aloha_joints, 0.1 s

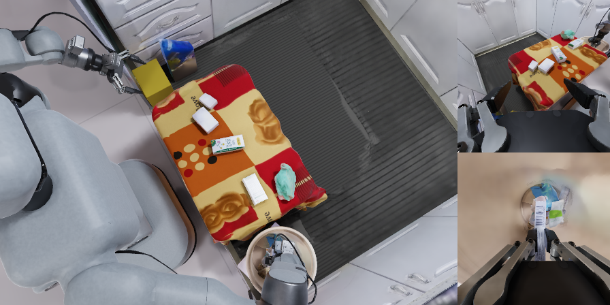R joints 16 53 -137 67 89 -8 -13, 341 -447 386, -4 -6 -100, 78 -62 0, 15. L joints 149 -46 -78 -126 -42 0 30, 252 330 728, 65 -43 -62, -55 -83 0, 100. Camera 269 -211 1700, 10 18 -98, 87 -50 0
[2.600, -0.799, -1.363, -2.198, -0.736, 0.000, 0.532, 1.00, 0.278, 0.919, -2.391, 1.175, 1.549, -0.140, -0.226, 0.15]

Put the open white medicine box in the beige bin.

[2.600, -0.799, -1.363, -2.198, -0.736, 0.000, 0.532, 1.00, 0.213, 0.900, -2.344, 1.131, 1.525, -0.100, -0.220, 0.14]
